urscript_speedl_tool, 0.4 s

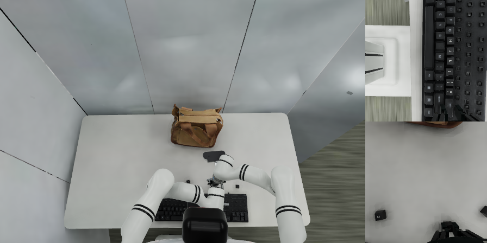R 148 1226 249, 0 100 0, 99 0 12, 14. L 124 1206 127, 6 100 0, 2 0 100, 20. Camera 1246, -1 90 43, 100 1 0

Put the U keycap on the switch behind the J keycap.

speedl(in_tool([0.000, 0.000, 0.000, 0.00, 0.00, 0.01]), a=5) # right
rq_move(251) # right
speedl(in_tool([0.073, 0.026, -0.091, 0.00, 0.01, 0.39]), a=5) # left
rq_move(148) # left
